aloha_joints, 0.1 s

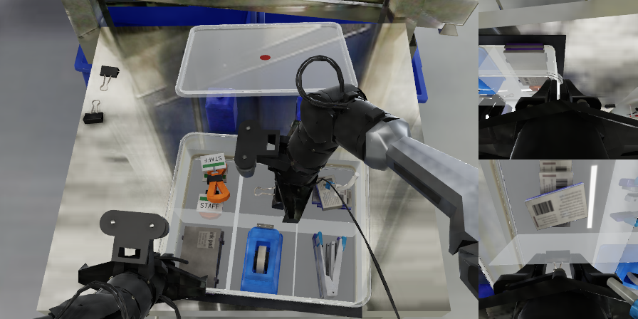R joints 33 115 -84 15 56 -60, 330 -32 34, 0 26 -97, -100 8 2, 32. L joints -64 73 -32 43 44 -88, 199 137 66, 57 -4 -82, 7 100 0, 3. Camera 7 -14 705, 49 6 -87, 4 -100 -5
[-1.114, 1.268, -0.566, 0.747, 0.768, -1.536, 0.04, 0.569, 2.014, -1.459, 0.258, 0.969, -1.040, 0.42]

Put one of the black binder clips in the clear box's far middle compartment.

[-1.114, 1.268, -0.566, 0.747, 0.768, -1.536, 0.00, 0.569, 2.022, -1.449, 0.261, 0.931, -1.058, 0.27]
